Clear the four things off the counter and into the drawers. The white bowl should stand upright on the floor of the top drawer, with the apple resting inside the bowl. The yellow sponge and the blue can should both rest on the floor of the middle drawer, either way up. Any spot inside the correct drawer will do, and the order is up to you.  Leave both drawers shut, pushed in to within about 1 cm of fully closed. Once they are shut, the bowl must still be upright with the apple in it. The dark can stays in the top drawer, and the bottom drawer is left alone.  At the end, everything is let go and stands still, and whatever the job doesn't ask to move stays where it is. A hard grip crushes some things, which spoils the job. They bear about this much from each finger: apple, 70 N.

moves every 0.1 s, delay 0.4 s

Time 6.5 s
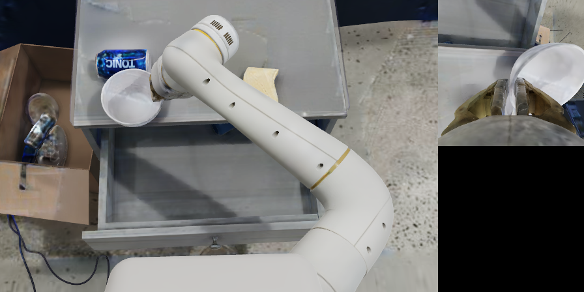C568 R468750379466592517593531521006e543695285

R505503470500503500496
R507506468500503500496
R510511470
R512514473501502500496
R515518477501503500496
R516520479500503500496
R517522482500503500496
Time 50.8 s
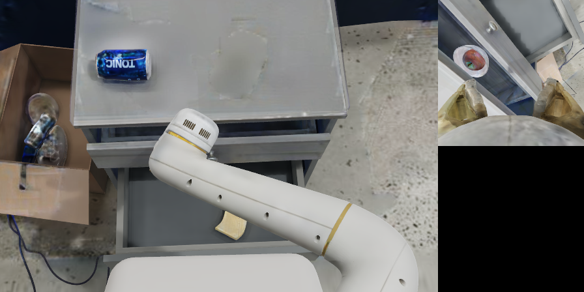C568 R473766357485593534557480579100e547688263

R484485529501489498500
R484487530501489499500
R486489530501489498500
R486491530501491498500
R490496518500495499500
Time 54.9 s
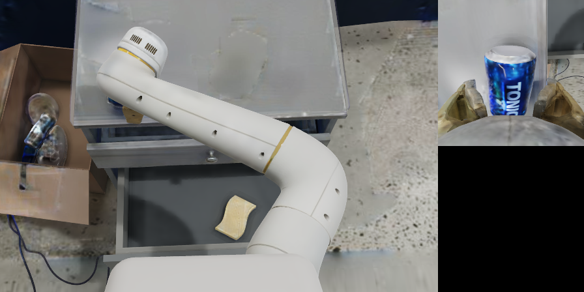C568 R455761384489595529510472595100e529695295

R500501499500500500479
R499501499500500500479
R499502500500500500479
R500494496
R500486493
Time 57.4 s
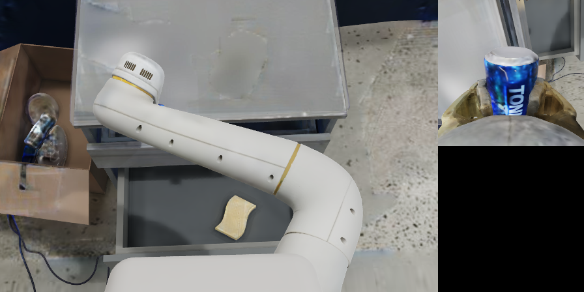C568 R458757368493595529522473594064e535691284

R509523476500508500490
R509526480500509500490
R508528483500509499490
R508531487500508499490
R507532489500508500490
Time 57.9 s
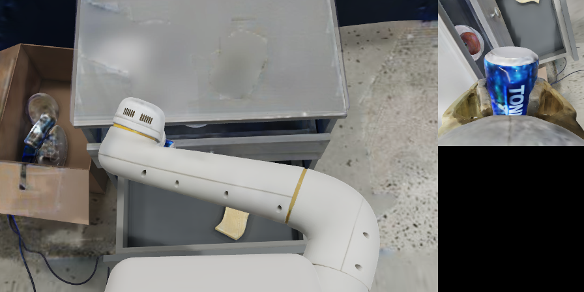C568 R462766353498595530539473588064e540688275

R508533491500508500490
R507534493500507499490
R506536495500506499490
R505536497499506500490
R506536498499506499490
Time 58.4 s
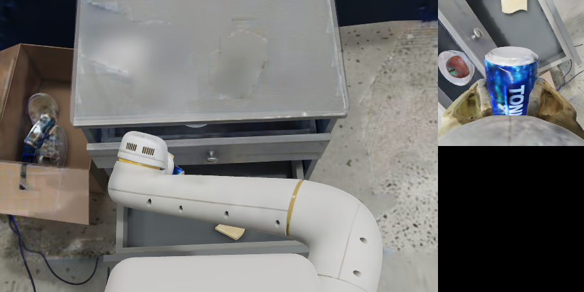C568 R466781346503595531553473580064e540688273

R506537499499506499490
R505537498499506500490
R505537498499506500490
R505537498499506499490
R504537498499506499490
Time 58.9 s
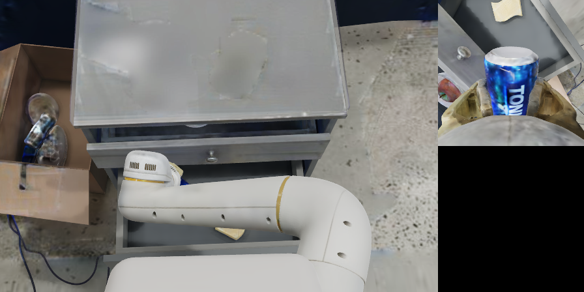C568 R470798345507595530564472572064e538690278

R504537498499506500490
R505537498499506500490
R505537498499506499490
R506537498499506499490
R506537498499506500490
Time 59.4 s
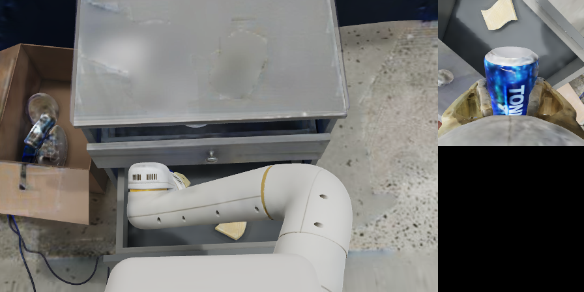C568 R472815346511595529573472563064e533693288

R506537498499506500490
R506537498499506499490
R506538498498506499490
R506538498498507499490
R507538498499507500490
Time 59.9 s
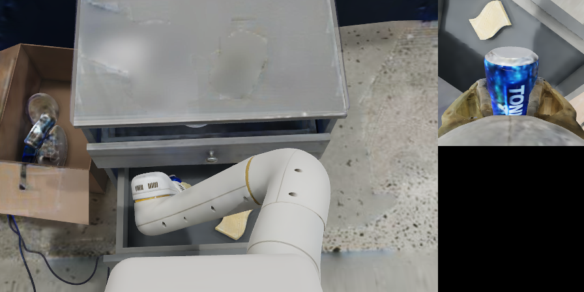C568 R475833346514595528580472553064e527699299

R506538497499506500490
R507538496499506499490
R505538497499505499490
R504536497498503499490
R503523497
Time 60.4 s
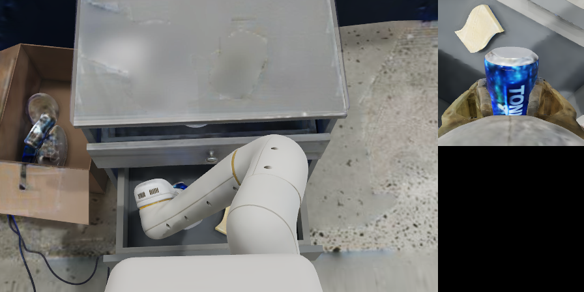C568 R477851347517595526586473542064e520708312

R501520497
R500521499
R500522497
R500516498
R500513498
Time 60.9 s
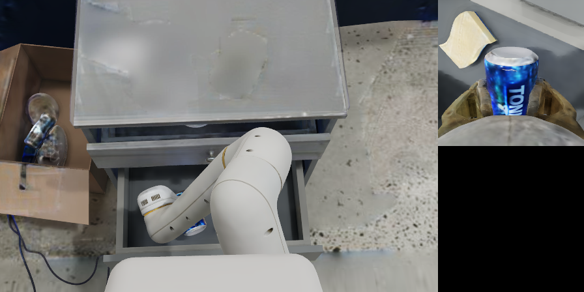C568 R479866346520595524589472537064e514718322

R500512499
R500511498
R500509498
R500508499
R500507499
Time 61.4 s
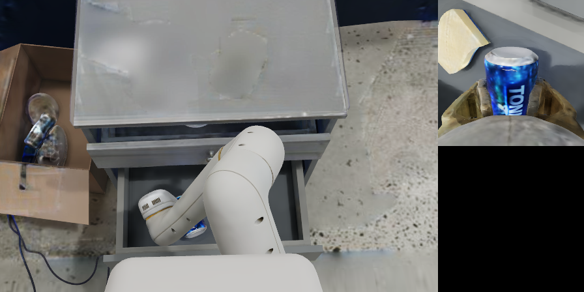C568 R479873346520595524589472537064e512724327

R500506498
R500506499
R500506499
R500505499
R500503499
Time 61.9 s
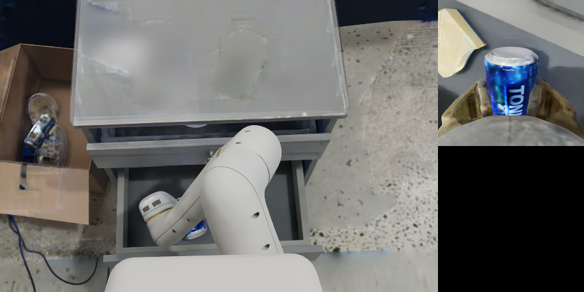C568 R479877346520595523589472537064e510727329

hold
hold
hold
hold
hold
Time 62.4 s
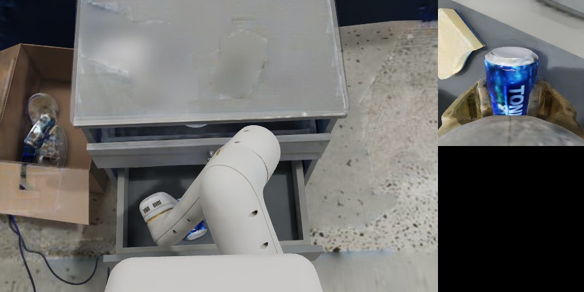C568 R479878346520595523588472537064e510728330

hold
R500500499500500500525
R500500499500500500525
R500500500500500500518
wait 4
R498485497
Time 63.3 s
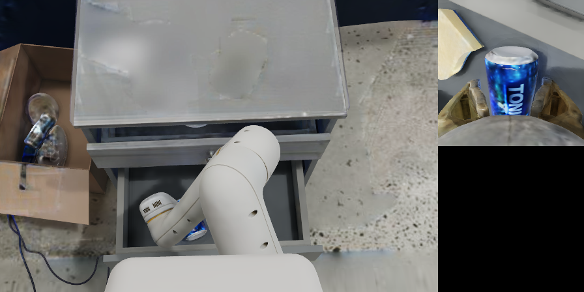C568 R479879346520595523589472537087e510727329

R496470495
R493454495
R493446493
R499456486502502503479
R507470478502504505479
R514485473501505505489
R516492473502506505500
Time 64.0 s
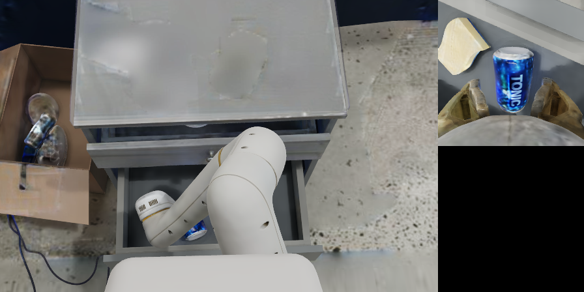C568 R478866342521595522588472537088e514719323

R517495472501505505500
R517496472501505505500
R517496472501505505500
R516496472501505505500
R517496472501505505500
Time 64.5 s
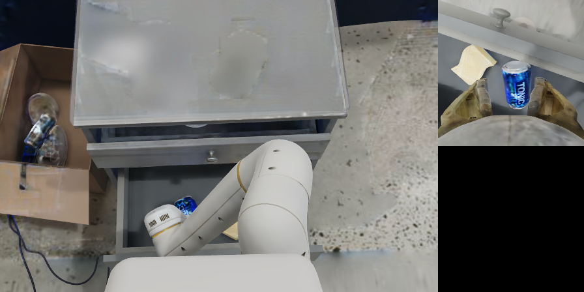C568 R484856330515596522593479529067e525709310

R517497472501505505500
R516505474501506505500
R515513476501507506500
R510524483500507506500
R506531490499506506500e508531529
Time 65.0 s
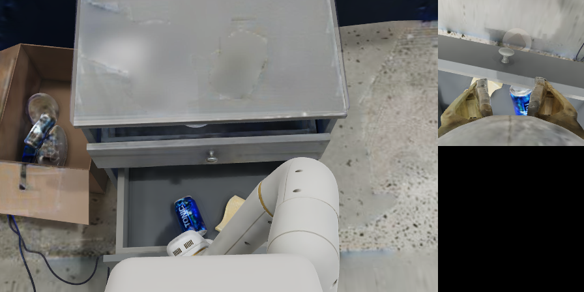C568 R493855315508597522597488519067e535706301

R502528499499505504500e504528528
R503521509500503502500
R501510516
R502504518500502500500
R500500526502501500500
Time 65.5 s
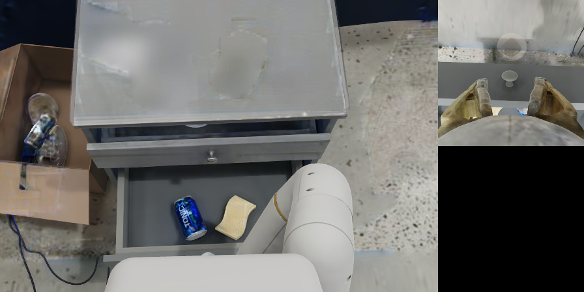C568 R497864308499597523600499507067e541712304

R499499532
R499498537503500500500
R499498537504501500500
R499498538504501500500
R498499538503500500500
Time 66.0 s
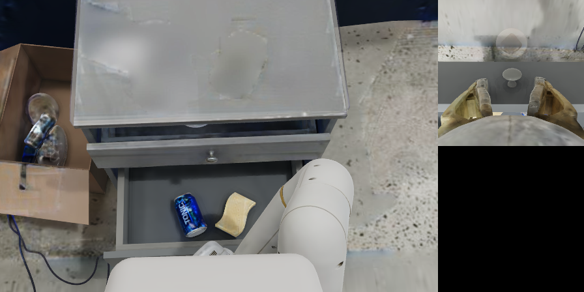C568 R498868317498597523600500505067e542717309

R498499537
R498498537503501500500
R498498537503501500500
R498499537503500500500
R498499538503500500500
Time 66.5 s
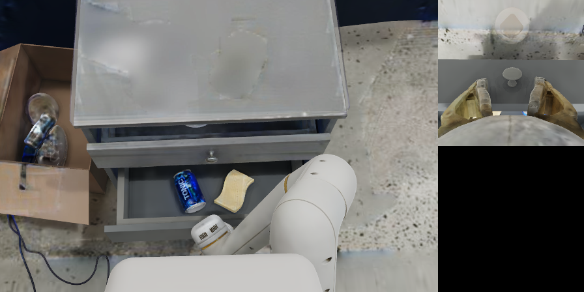C568 R497868335498596528600500505067e541717311

R498499536503500500500
R498499523
R499499519
R500500520501500500500
R500499522e502505504
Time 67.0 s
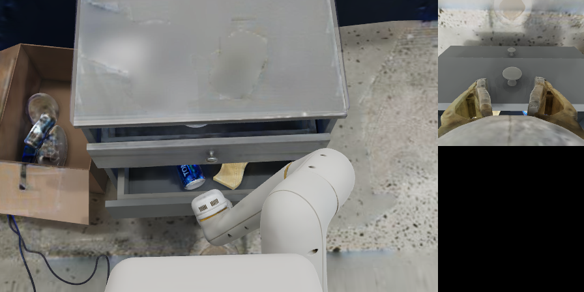C568 R496868352499595532600500505067e538718314

R500498517e503504502
R500499513502501501500
R500499511
R500499511
R501499509
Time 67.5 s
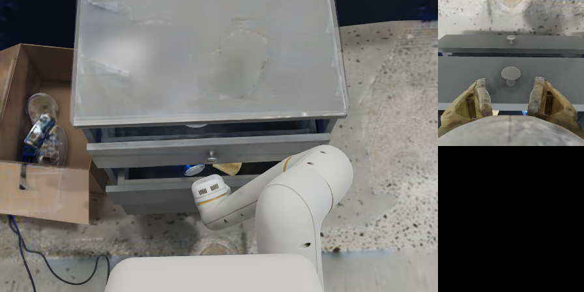C568 R495868362498594533600500505067e537719317

R501499508
R501499507
R500499508
R500499508
R501499507501500499500
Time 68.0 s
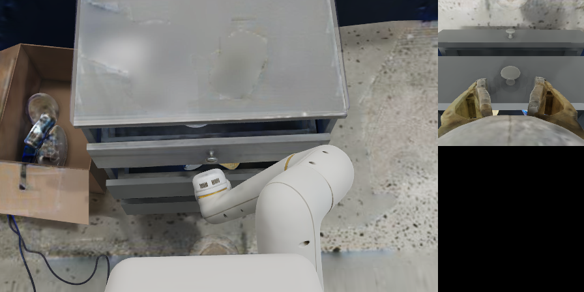C568 R495868366498594535600501505067e537720317

R501499505
R500499503
R500499503
R500499503
R500499503
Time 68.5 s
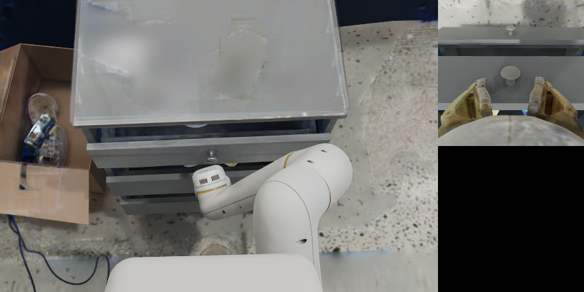C568 R495868368498594535600500505067e537721318

R500499502
hold
hold
hold
R501490488502500500500
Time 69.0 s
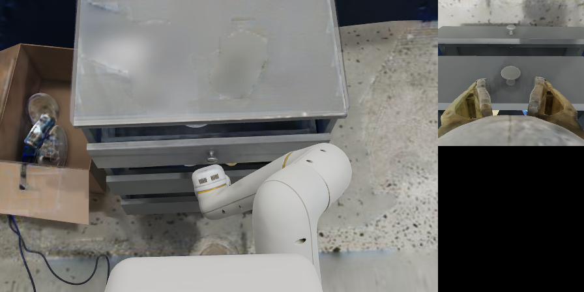C568 R495868369498594535600500505067e538719316

R501480475503500501500
R504472461504500501533
R508467454505500500533
R508470459504499500519
R507475468504499500500
R504487483
R501496494
R500501497
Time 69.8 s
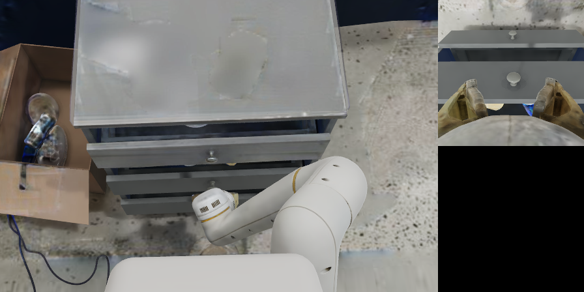C568 R497856354498591542600500504098e542712306

R500501497
R500501497
R500501496
R501501497
hold
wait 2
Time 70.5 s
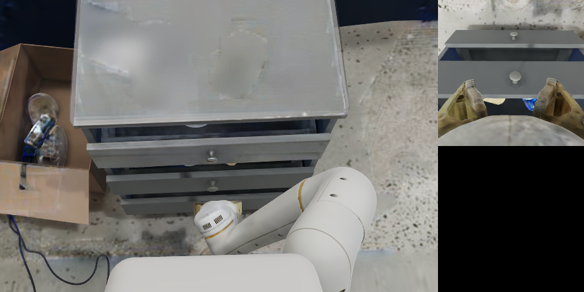C568 R499851348498590544600500505099e545707299

hold
hold
hold
hold
hold
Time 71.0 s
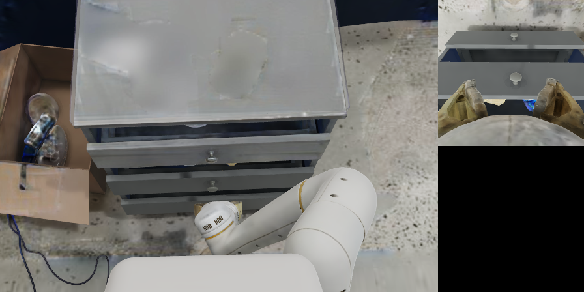C568 R499851348498590544600500505099e545707299

hold
hold
hold
hold
hold
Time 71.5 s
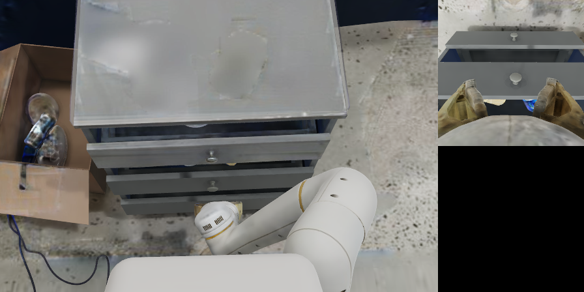C568 R499852348498590544600500505099e545707299

done
